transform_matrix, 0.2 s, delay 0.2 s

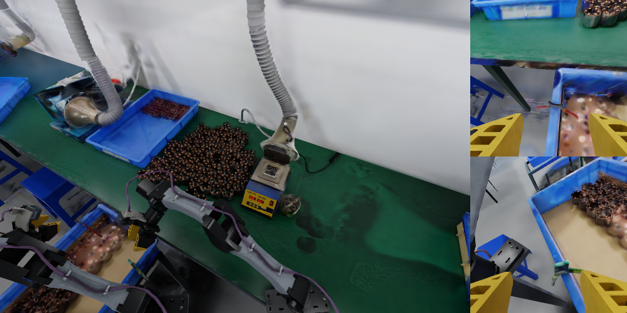R 180 304 119, -68 61 -42, 74 59 -34, 55. L 281 638 111, 79 -32 -52, -40 -92 -4, 55. Camera -116 -43 855, 67 -2 -74, -5 -100 -2
right matrix: -0.044 0.736 -0.676 0.180 0.536 0.589 0.606 0.304 0.843 -0.335 -0.420 0.119; gripper: 0.055
left matrix: 0.468 -0.401 0.788 0.281 -0.241 -0.915 -0.323 0.638 0.850 -0.038 -0.525 0.111; gripper: 0.055

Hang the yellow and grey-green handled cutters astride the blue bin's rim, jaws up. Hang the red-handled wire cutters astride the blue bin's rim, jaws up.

done
